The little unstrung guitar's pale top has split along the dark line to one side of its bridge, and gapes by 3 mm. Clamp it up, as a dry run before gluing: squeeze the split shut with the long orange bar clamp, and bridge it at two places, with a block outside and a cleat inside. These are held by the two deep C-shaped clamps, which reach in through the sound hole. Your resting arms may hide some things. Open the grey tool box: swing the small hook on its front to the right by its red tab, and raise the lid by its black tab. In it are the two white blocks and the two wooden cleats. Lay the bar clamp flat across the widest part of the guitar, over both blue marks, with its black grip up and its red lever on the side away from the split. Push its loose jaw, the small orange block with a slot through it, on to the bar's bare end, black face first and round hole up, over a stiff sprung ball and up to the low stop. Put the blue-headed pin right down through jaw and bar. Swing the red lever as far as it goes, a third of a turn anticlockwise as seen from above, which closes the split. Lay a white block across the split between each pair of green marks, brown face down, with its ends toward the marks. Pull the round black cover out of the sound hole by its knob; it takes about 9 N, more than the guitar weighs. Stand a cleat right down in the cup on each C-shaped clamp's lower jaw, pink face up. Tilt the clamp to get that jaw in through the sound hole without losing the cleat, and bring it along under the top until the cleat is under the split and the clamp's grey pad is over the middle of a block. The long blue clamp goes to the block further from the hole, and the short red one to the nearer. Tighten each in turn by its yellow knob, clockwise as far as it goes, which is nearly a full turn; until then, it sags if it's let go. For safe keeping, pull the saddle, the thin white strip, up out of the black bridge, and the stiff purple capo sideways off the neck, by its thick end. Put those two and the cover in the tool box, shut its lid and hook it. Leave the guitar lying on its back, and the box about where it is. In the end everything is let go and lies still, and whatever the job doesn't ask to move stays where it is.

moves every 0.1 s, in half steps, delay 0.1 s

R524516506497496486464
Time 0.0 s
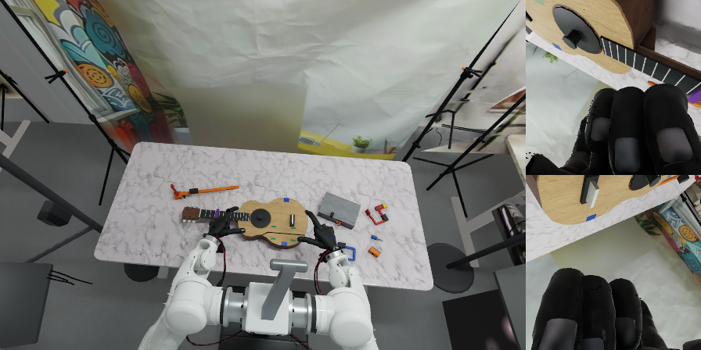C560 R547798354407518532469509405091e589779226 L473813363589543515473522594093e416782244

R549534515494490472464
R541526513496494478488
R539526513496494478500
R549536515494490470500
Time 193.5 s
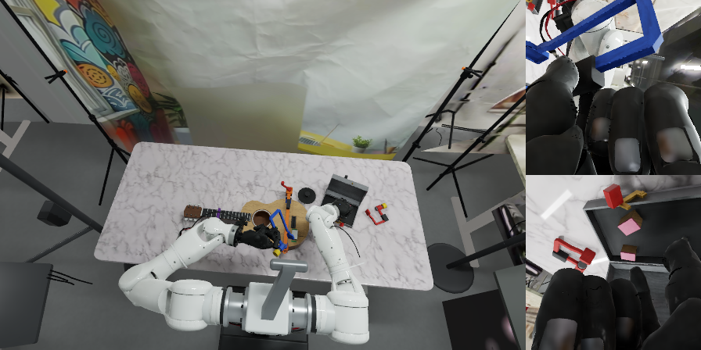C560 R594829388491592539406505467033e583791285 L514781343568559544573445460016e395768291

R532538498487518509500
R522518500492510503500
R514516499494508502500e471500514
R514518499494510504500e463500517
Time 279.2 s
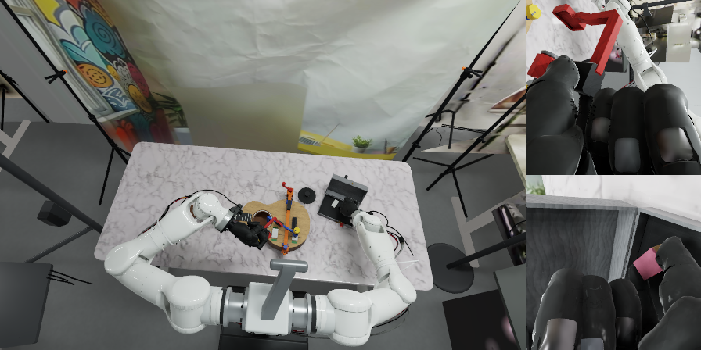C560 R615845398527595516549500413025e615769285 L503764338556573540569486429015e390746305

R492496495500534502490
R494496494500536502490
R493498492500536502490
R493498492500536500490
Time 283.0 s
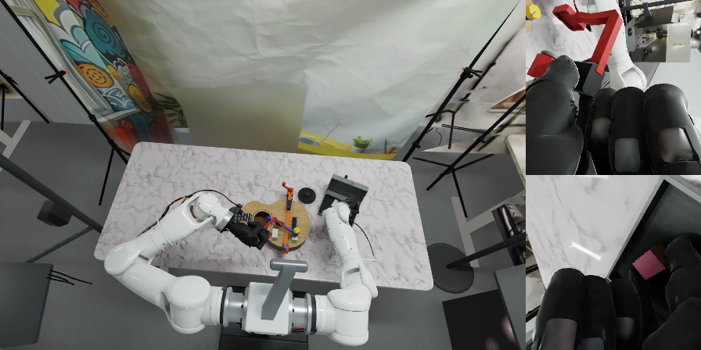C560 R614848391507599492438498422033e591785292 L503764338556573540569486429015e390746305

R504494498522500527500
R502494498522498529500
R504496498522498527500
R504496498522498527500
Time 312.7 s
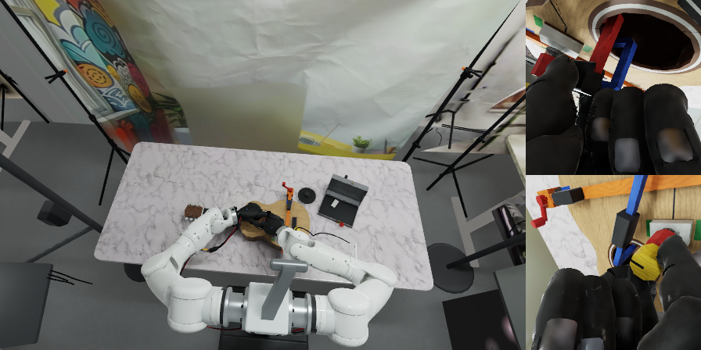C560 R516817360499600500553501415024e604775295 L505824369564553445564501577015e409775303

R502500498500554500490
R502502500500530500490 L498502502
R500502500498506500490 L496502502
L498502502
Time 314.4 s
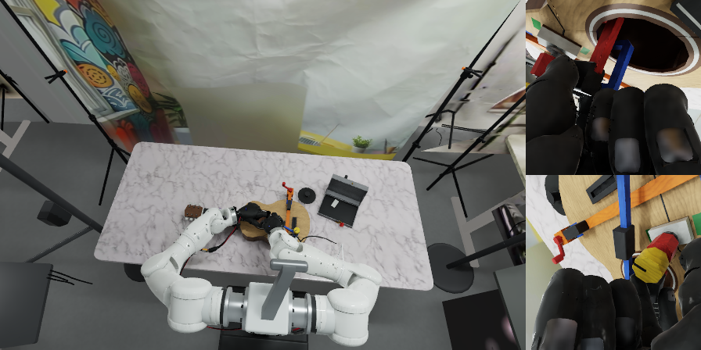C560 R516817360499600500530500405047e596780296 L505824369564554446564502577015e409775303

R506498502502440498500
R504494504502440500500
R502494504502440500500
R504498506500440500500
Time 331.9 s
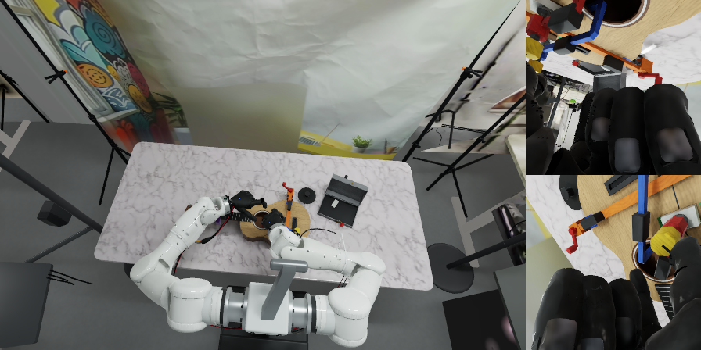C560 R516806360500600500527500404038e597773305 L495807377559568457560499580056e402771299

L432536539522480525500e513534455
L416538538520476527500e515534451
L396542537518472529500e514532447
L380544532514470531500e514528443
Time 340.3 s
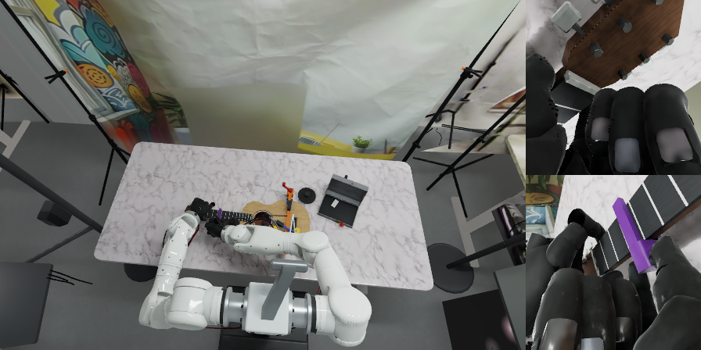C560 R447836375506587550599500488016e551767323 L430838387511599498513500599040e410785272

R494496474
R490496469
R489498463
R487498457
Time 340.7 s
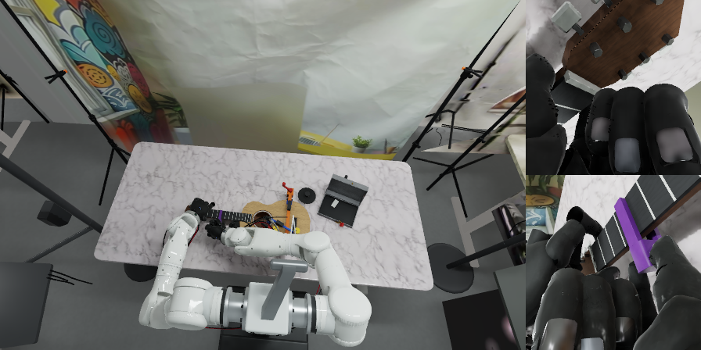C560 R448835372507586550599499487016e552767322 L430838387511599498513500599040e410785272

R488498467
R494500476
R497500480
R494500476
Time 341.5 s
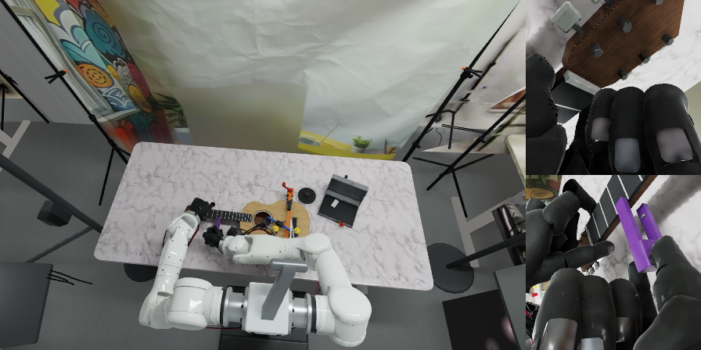C560 R446835363506586550599500488016e553769321 L430838387511599498513500599040e410785272

R497500486
R497502492
R500502496
hold
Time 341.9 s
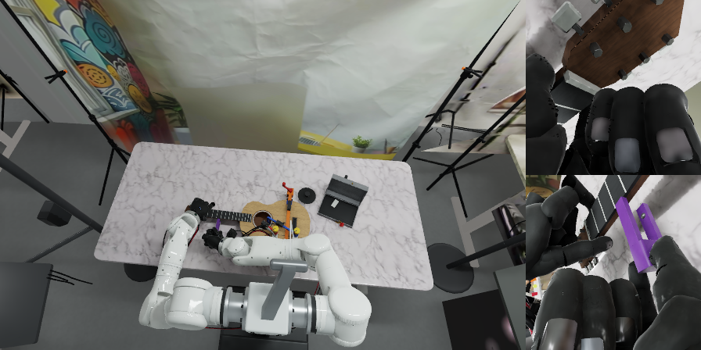C560 R446835361506586550599500488016e553769321 L430838387511599498513500599040e410785272

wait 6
R500476498 L500500500500500500523
R500452496 L500500500500500500523
R502438500 L500500500500500500519
R508440501
R533450510500502500490 L500480500
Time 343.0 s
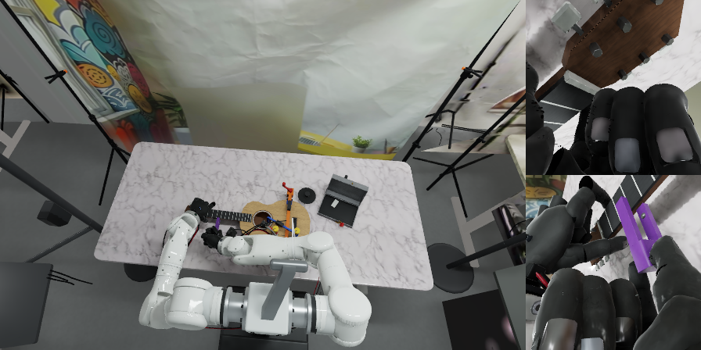C560 R447827360506587550599499488016e556767323 L430838387511599498513500599056e410785272

R551456517500504500490 L500462500
R543468513 L500464502
R541472511500502502490 L496468498
R553474516500504502490 L494466494
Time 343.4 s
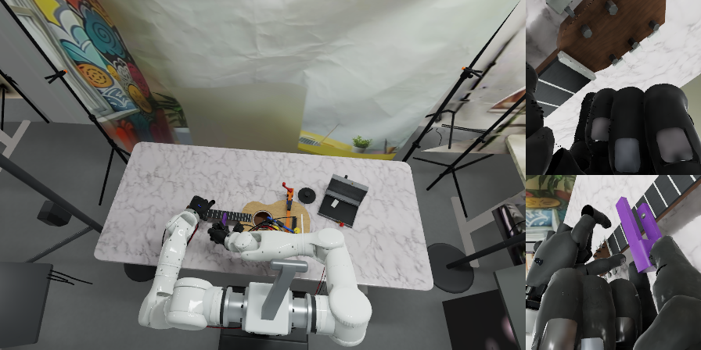C560 R456820363508587549599499486016e565764325 L430832387511599498513500599056e410785271

R566472524 L492460497
R535478512 L494474498
R535478510502502502490 L485470493
R551476513500504500490 L477460484
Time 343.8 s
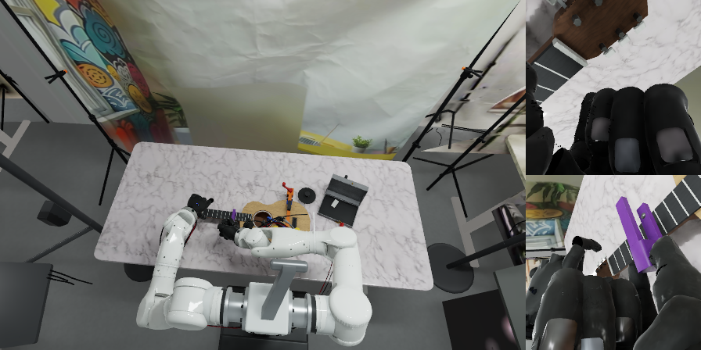C560 R466816366509586550599499484016e575762325 L429826387511599498513500599056e408784271

R566474524500506500490 L469448484
R535478514 L479468489
R537482512502502502490 L477466488
R553480514 L471456480
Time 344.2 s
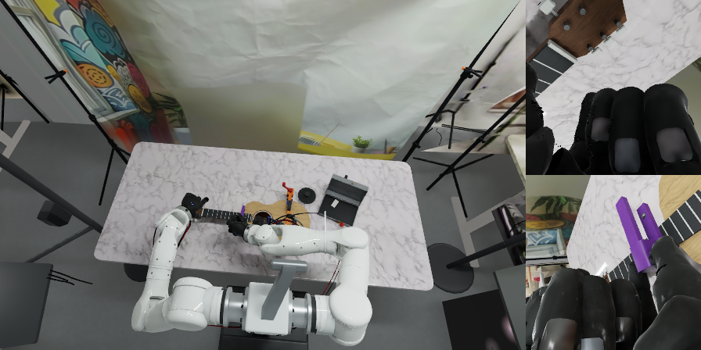C560 R476812369511586550598499481016e583759324 L425819385511599499512500599056e406782269

R566478524502504500490 L460442479
R535482514 L475464486
R535488512500502500490 L490488497
R555490516500504500490
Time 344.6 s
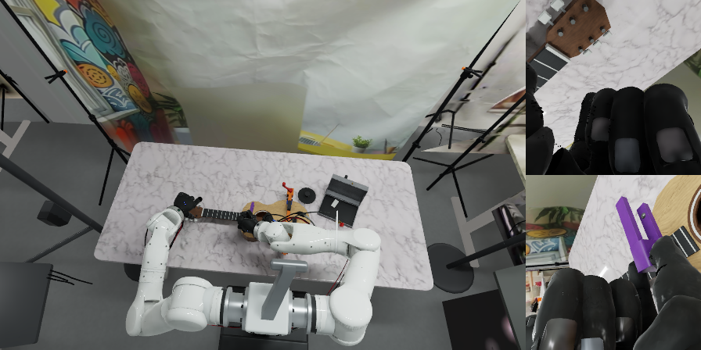C560 R486810372512585550598499479016e592756322 L419810381511599499512500599056e403779266

R570490523500506500490
R537490513
R537492513502502502490
R553494516502502502490
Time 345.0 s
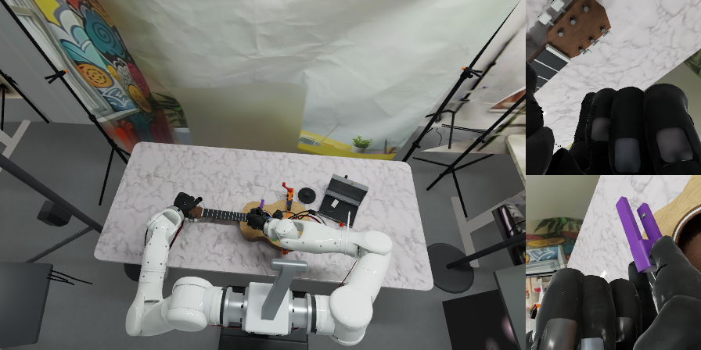C560 R498808375514586550597498476016e601753318 L419810381511599498513500599056e403779266

R570498525500506500490
R539496513
R541496513502502502490
R553494518502502502490
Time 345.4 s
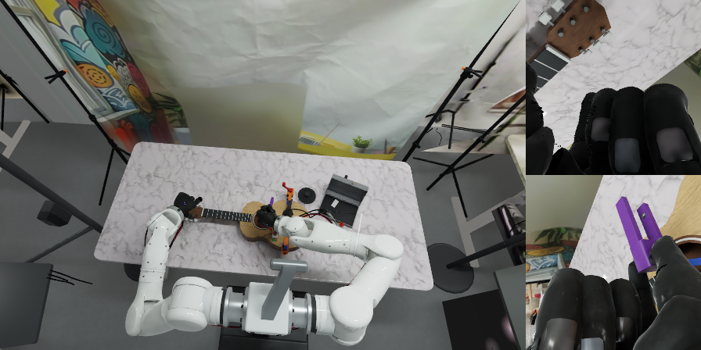C560 R509809379515586550597498474016e608750313 L419810381511599498513500599056e403779266

R572496525502506500490
R541496515
R541498515500504500490
R556496520500504500490
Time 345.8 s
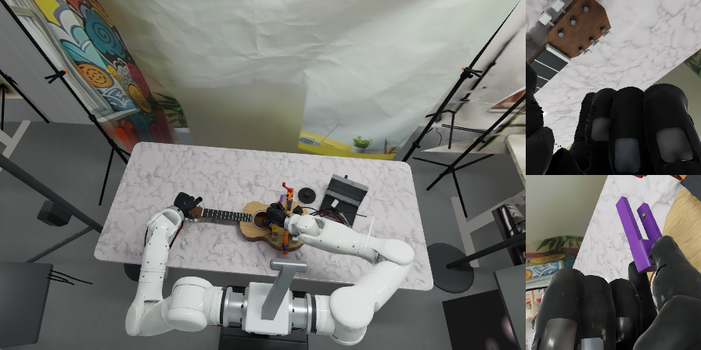C560 R519808382516585550596498471016e613748309 L419810381511599498513500599056e403779266

R572496527502506500490
R543496519
R543502519502504500490
R556504522
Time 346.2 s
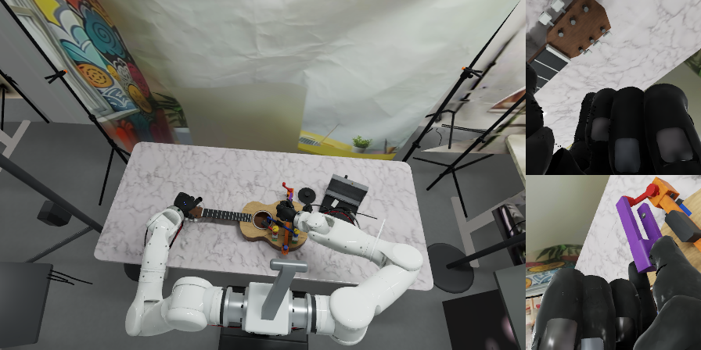C560 R530809385517585549595498469016e618745304 L419810381511599498513500599056e403779266

R574508527502506500490
R568518523502506500490
R566528522500506500490
R565534520498506500490
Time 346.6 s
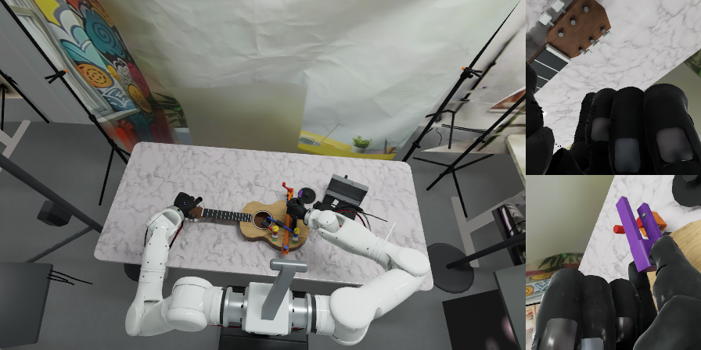C560 R543811389519585550594499467016e621743299 L419810381511599498513500599056e403779266

R566534522500506500490
R564538522
R565542520500506498490
R545526513
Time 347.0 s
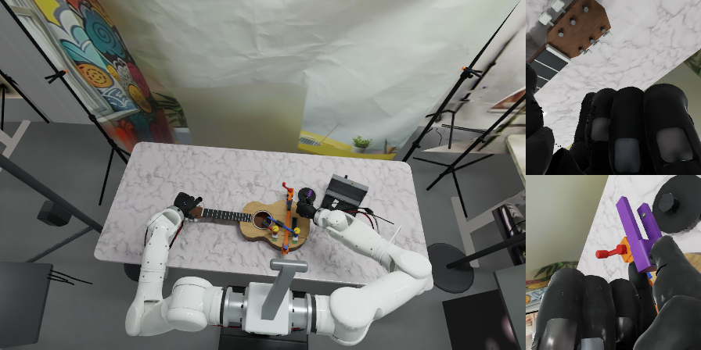C560 R555818393520585549593499464016e622744297 L419810381511599498513500599056e403779266

R541524513
R549530517502502502490
R565540520502506500490
R543528511
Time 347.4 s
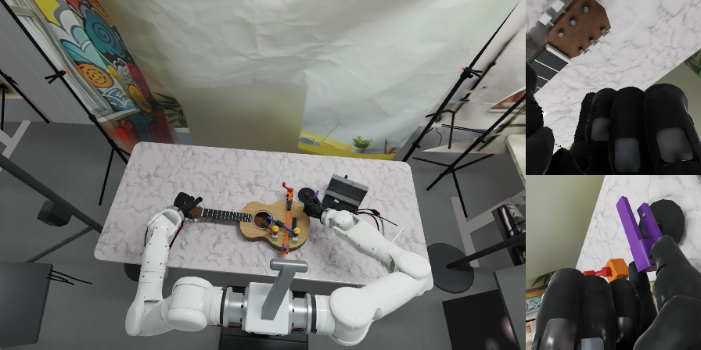C560 R565824396521584549592499462016e622745297 L419810381511599498513500599056e403779266

R539526513
R547532519500504500490
R563540520500506498490
R541524511
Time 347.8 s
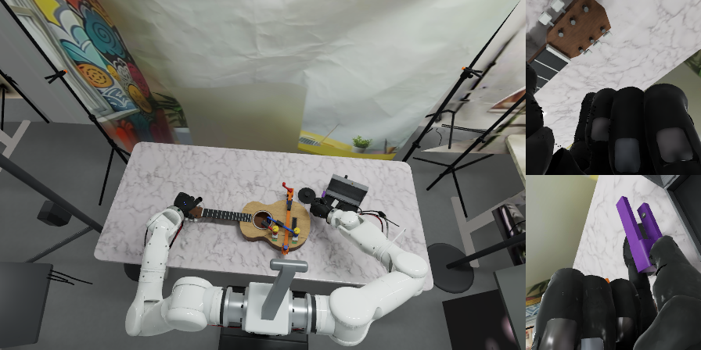C560 R574831399523584549591499460016e621747297 L419810381511599498513500599056e403779266

R527528508
R519534509502502500490
R522538504
R514532503
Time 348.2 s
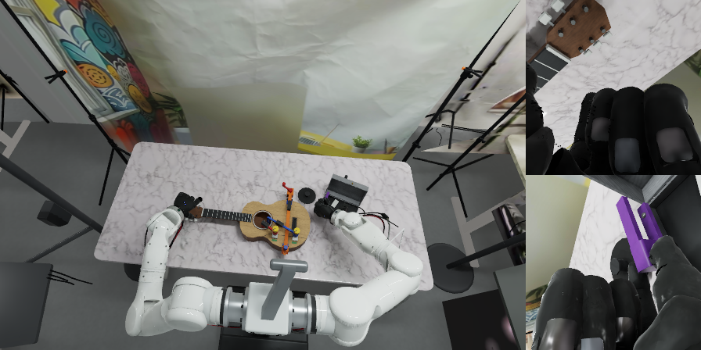C560 R578836400523584549591499459016e619750299 L419810381511599498513500599056e403779266

R506526502
R502520502
R504518502
R502512502
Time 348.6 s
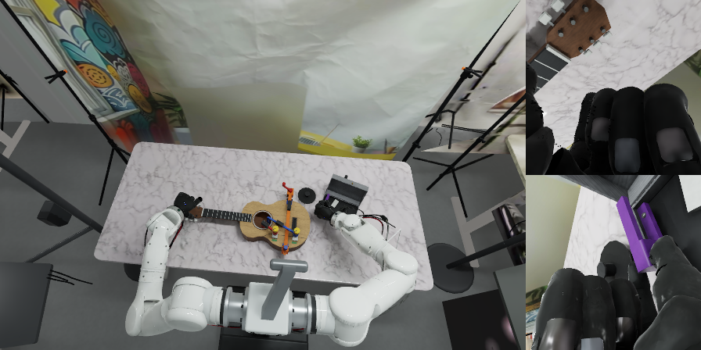C560 R580842401524584549591498458016e617753300 L419810381511599498513500599056e403779266

R502510500
R500512502
R500514502
R502510500
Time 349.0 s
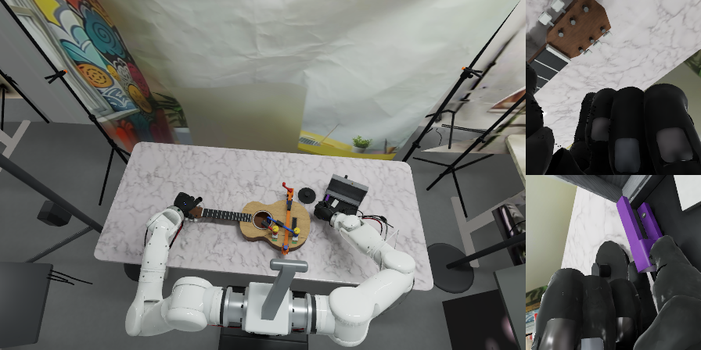C560 R580845401524584549591498458016e616754301 L419810381511599498513500599056e403779266

R504504500
hold
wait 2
R502502502500500500515
R500500500500500500515
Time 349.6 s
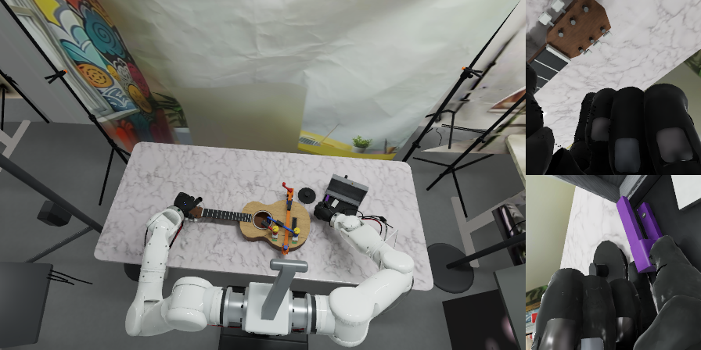C560 R580846401524584549591499458016e615755301 L419810381511599498513500599056e403779266

R500500500500500500512
hold
hold
hold
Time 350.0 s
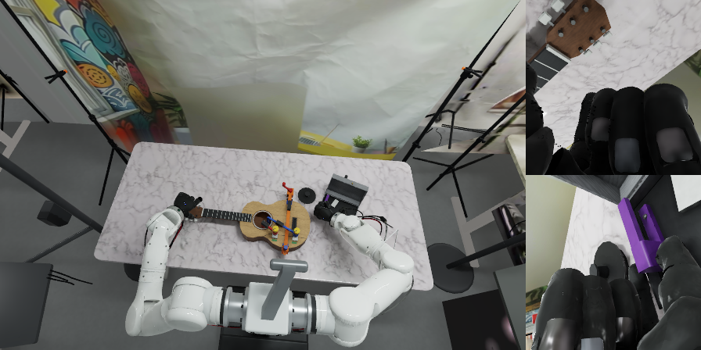C560 R580846401524584549591499458024e616755301 L419810381511599498513500599056e403779266

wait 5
R500478498498500500514
R500454498498500500514
R499438508500504504507
R491438513501506508500
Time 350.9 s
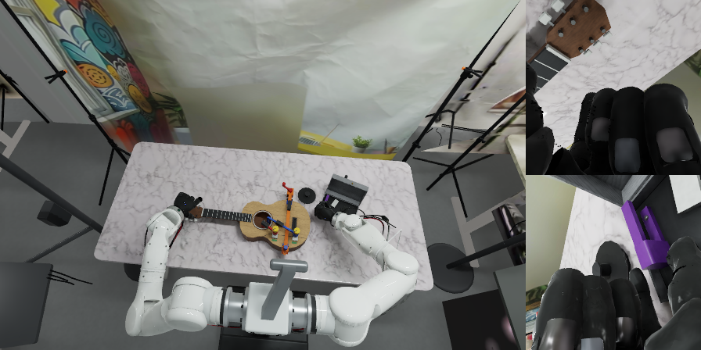C560 R581842400524585547591497458036e618752299 L419811381511599498513500599056e403779266

R485448517495512514500
R483458519489518519500
R480462523488520523500
R480464525486522525500
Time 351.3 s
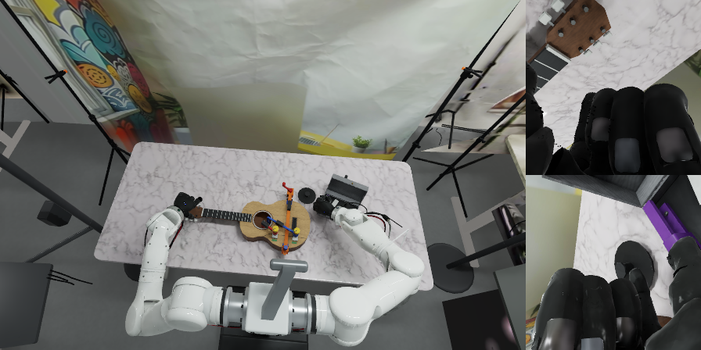C560 R578833402519590538586504448037e620749299 L419811381511599498513500599056e403779266

R480468527486524525500
R482470527486524523500
R484478525486524523500
R486482527486524523500
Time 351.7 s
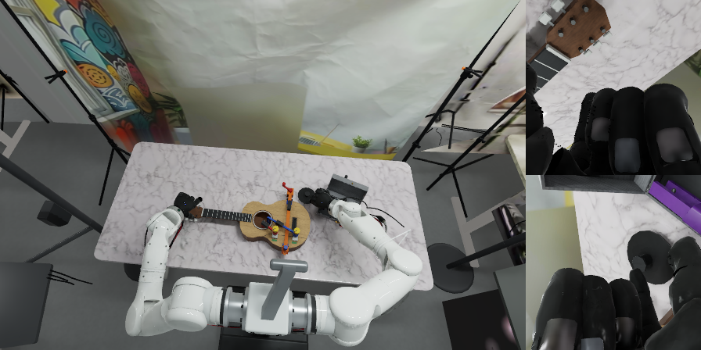C560 R574829405507597524574511434037e618750301 L419811381511599498513500599056e403779266

R486490525484524523500
R486494525484524523500
R488494525486524523500
R488494525486526523500
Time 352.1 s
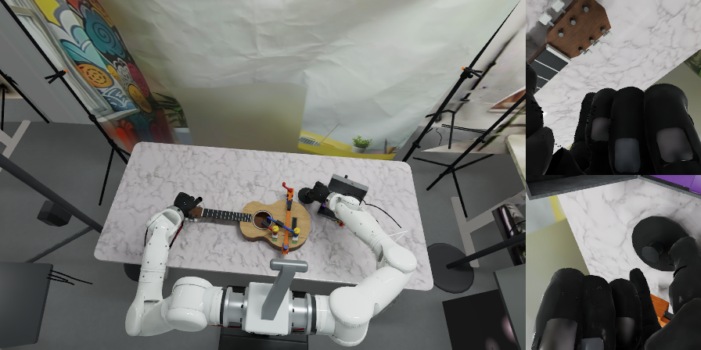C560 R570828409495599512561513422037e615752304 L419811381511599498513500599056e403779266

R488498523484526523500
R486502523484524525500
R490510523484524525500
R492516523484526523500
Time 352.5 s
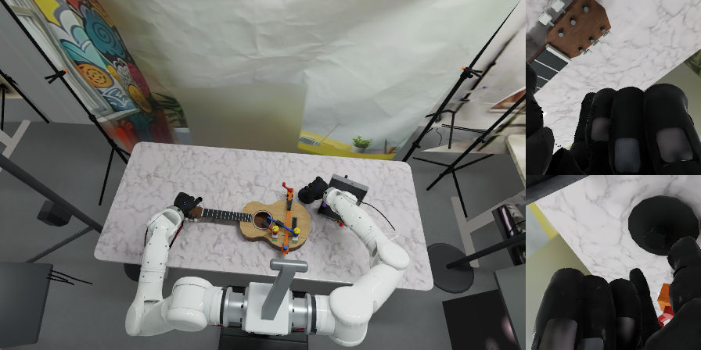C560 R565829413475597501542511410037e610755308 L419811381511599498513500599056e403779266

R492520523483524521500
R493518521487520517500
R499514516491516513500
R503508510495510508500
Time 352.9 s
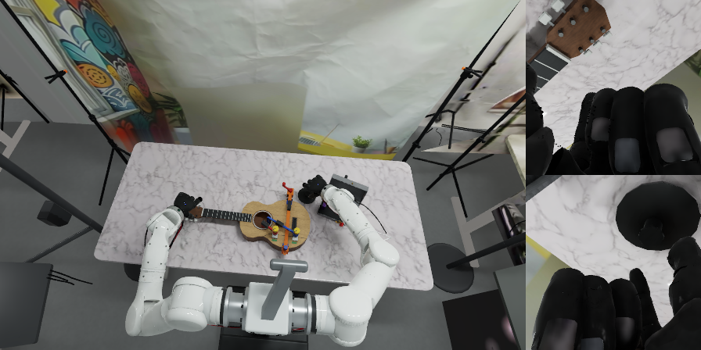C560 R562833416461592495527506404037e604759311 L419811381511599498513500599056e403779266

R501506510494508506500
R499506510495510508500
R497506510495510508500
R501508510495510508500
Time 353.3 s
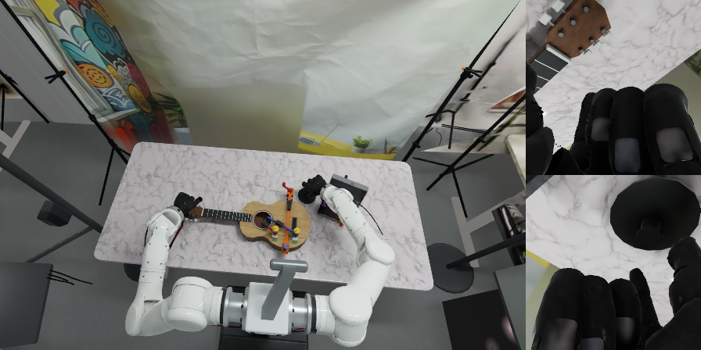C560 R561835418455589493522503402037e601761313 L419811381511599498513500599056e403779266

R499508512495510508500
R501506510494508506500
R502500506498506502500
R504496506
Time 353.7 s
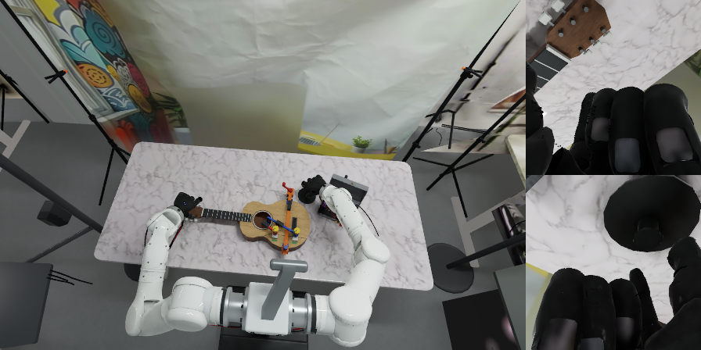C560 R560837419451587492517500401037e598762314 L419811381511599498513500599056e403779266

R502496504
R502496504
R502496504
R502496504
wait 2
R500514500
R500528500
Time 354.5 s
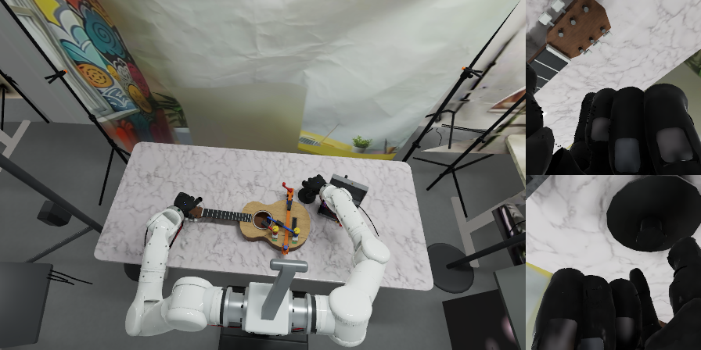C560 R561837419450587493515501401037e598762314 L419811381511599498513500599056e403779266

R502532498
R504522498
R504516498
R500518498
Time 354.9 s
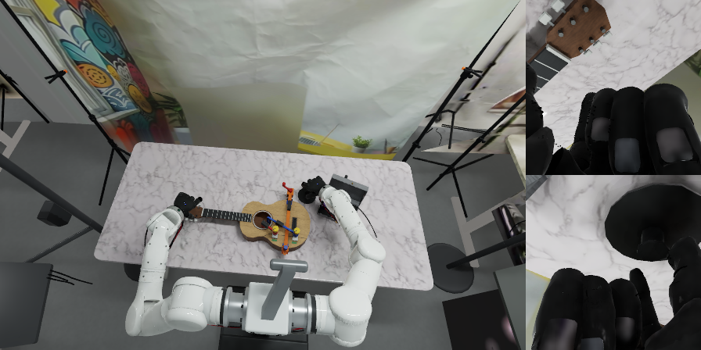C560 R561841420450587493515501401037e595763315 L419811381511599498513500599056e403779266

R500520498
R502516498
R502516498
R502518498
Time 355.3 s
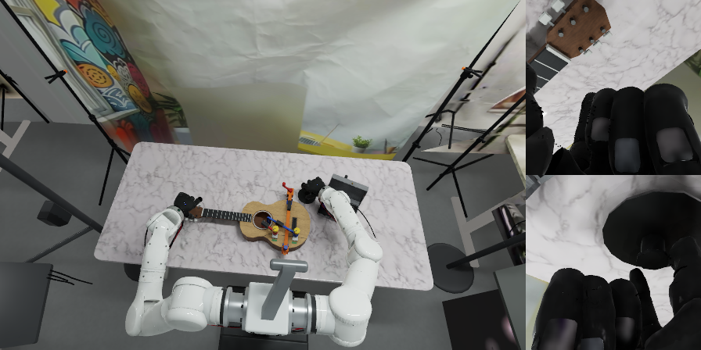C560 R561844420450587493515501401037e593764316 L419811381511599498513500599056e403779266

R500518496
R502510496
R502506498
R500502498
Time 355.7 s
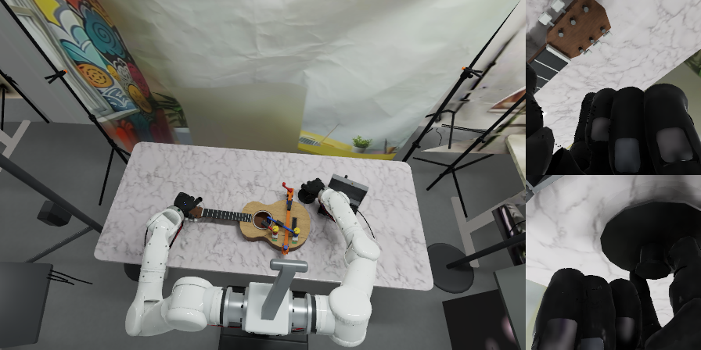C560 R561846419450587493515501401037e591765316 L419811381511599498513500599056e403779266

hold
hold
R502502498498500500461
R502502500498500500461
